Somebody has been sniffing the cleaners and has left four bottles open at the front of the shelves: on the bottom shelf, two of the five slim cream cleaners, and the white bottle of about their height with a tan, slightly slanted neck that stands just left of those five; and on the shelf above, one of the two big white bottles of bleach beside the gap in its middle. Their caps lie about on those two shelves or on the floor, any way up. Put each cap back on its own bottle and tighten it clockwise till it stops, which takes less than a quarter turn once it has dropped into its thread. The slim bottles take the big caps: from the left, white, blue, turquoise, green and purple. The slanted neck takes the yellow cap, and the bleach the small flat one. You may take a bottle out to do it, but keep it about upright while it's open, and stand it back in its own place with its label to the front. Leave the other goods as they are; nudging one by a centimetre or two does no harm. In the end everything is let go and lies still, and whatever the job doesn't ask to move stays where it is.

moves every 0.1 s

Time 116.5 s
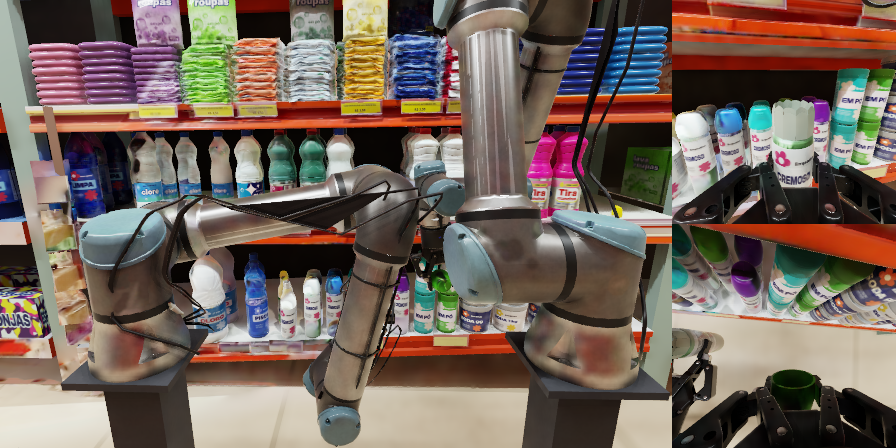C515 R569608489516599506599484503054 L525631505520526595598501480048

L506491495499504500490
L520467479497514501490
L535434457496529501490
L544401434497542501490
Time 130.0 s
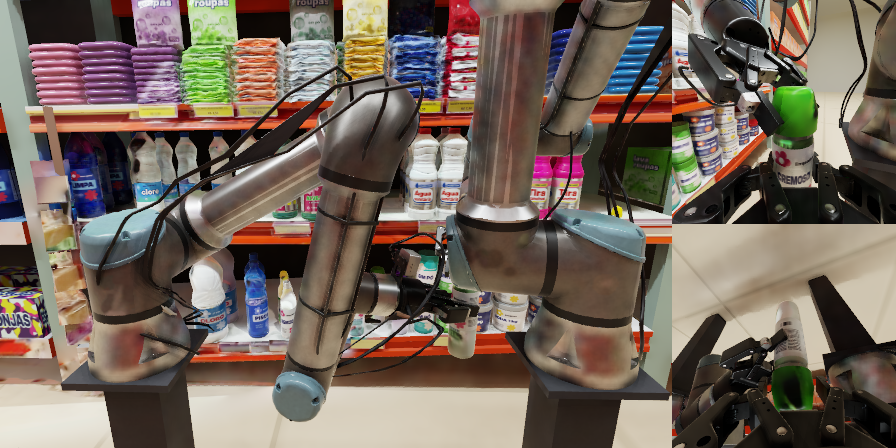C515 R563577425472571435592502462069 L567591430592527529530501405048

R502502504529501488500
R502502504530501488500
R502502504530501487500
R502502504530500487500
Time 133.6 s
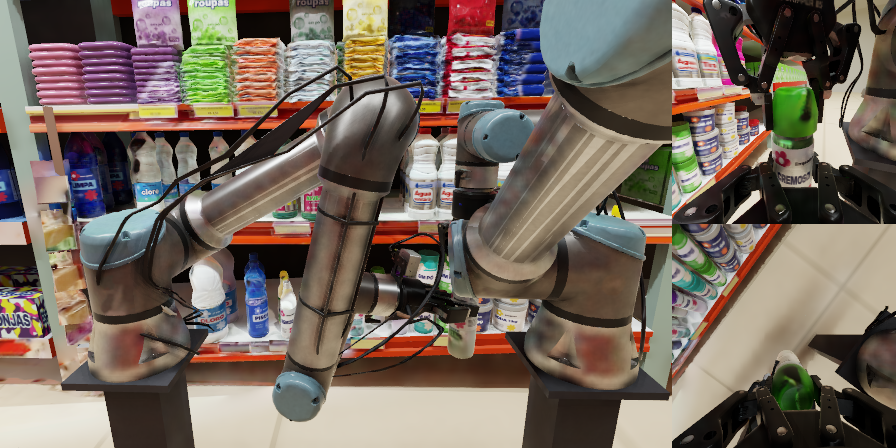C515 R564578428498600500555501416054 L567592430592527529530501405048

R499501501500534500490
R499501501500534500490
R500501501500534500490
R500501501500534500490
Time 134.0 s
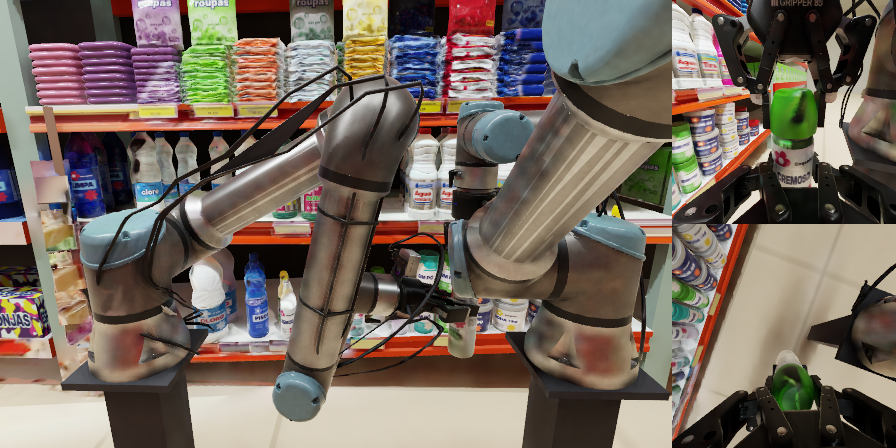C515 R564578428498600500529500404054 L567591430592526529530501405048

R500501501500534500490
R500501501500534500490
R500501501500534500490
R500501501500534500490
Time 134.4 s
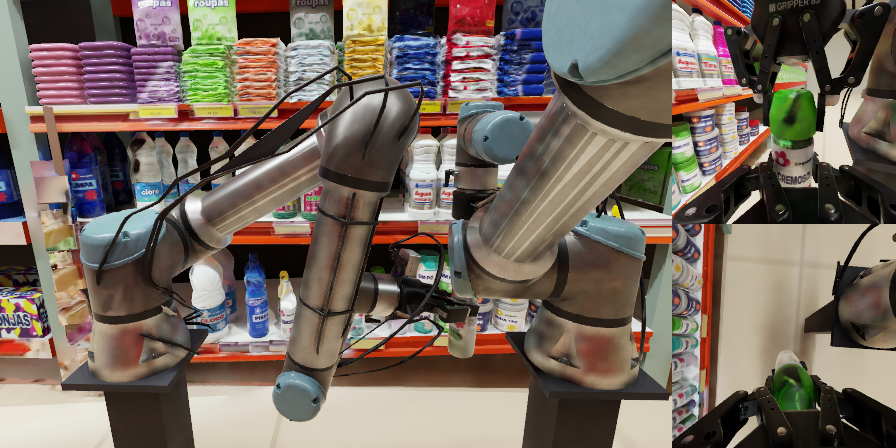C515 R564579428498600500501500400054 L567591430592526529530501405048

R500501502500534500490
R500501502500534500490
R500501502500534500490
R500501502500534500490
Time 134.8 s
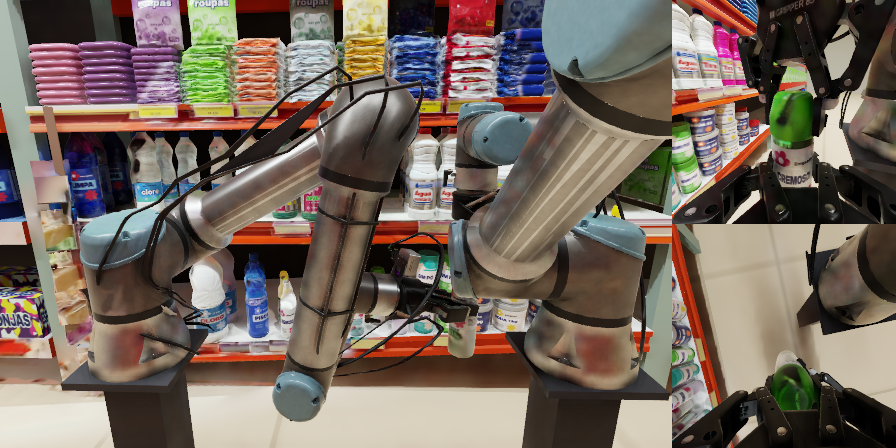C515 R564579428498600500473500404054 L567591430592526529530500405048

R500500500500500500490
R500500500500500500490
R500500499500494500490
R500500499500497500490
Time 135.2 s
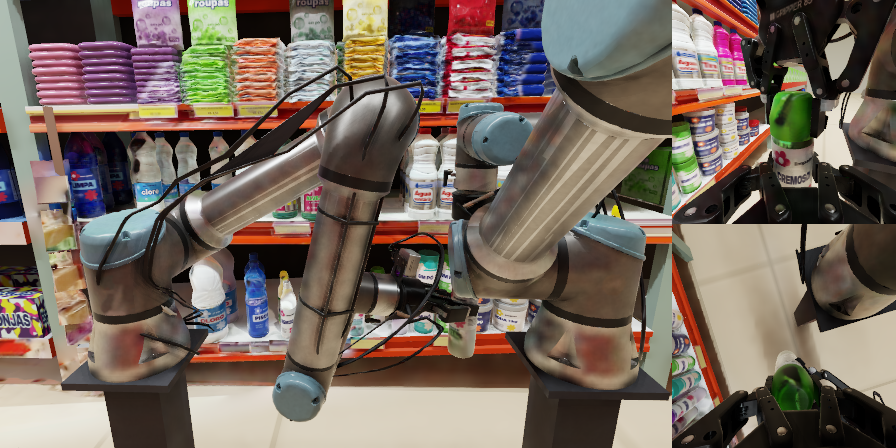C515 R564579428498600500468499405054 L567591430592526529530500405048

R500500499500497500490
R500501500500496500490
R500501500500494500490
R500502500500493500490
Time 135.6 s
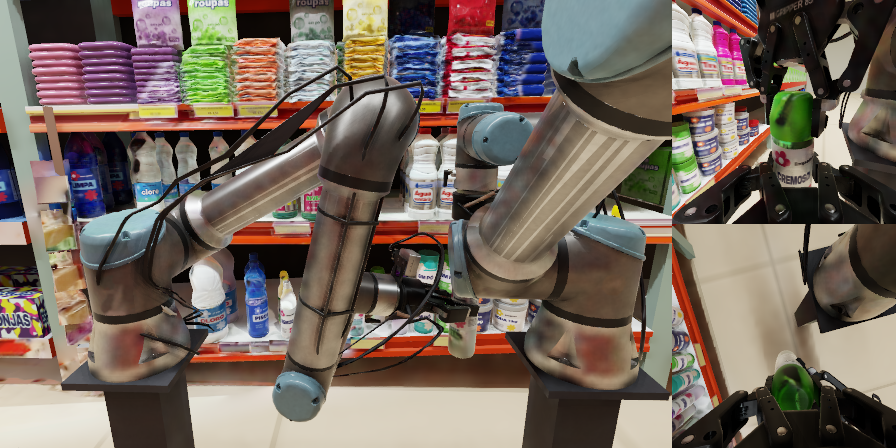C515 R564579428498600500471499404054 L567591430592526529530500404048

R500503500500496500490
R500503500500500500490
R500503500500509500490
R500503500500518500490
